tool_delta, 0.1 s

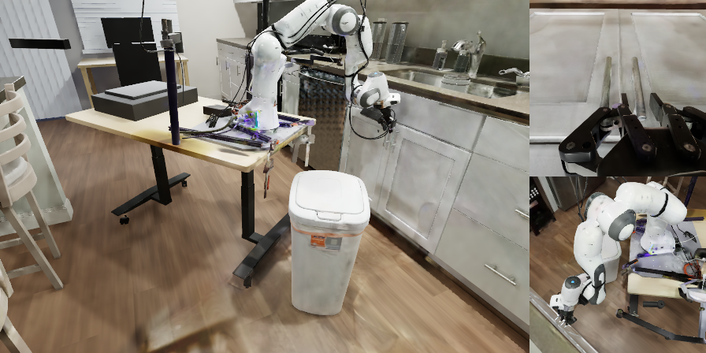R 678 559 1535, 42 89 19, -41 0 91, 36. Camera 314, 0 49 87, 100 0 0

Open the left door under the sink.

R498501501501501500499
